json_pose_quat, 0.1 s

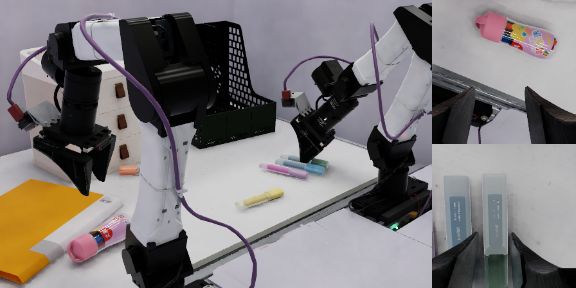R 250 -314 22, 61 21 -76, 33 -94 1, 33. L 229 289 152, 20 11 -97, 50 -87 0, 53. Camera -589 723 580, 69 -62 -37, -66 -75 0
{"right": {"position": [0.250, -0.314, 0.022], "rotation": [0.052, -0.925, -0.159, -0.341], "gripper": 0.033}, "left": {"position": [0.229, 0.289, 0.152], "rotation": [0.027, -0.959, -0.258, -0.110], "gripper": 0.053}}

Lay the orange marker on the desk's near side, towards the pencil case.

{"right": {"position": [0.251, -0.312, 0.053], "rotation": [0.054, -0.924, -0.163, -0.341], "gripper": 0.032}, "left": {"gripper": 0.052}}
